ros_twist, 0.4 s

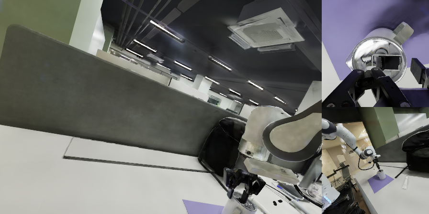R 549 -33 106, -6 -11 -99, 47 87 -13, 49. Camera 304 511 371, 89 -43 -12, -36 -86 36

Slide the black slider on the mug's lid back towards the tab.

twist: {linear: {x: -0.033, y: -0.061, z: 0.043}, angular: {x: 0.24, y: -0.13, z: -0.01}}
gripper: {position: 0.080}
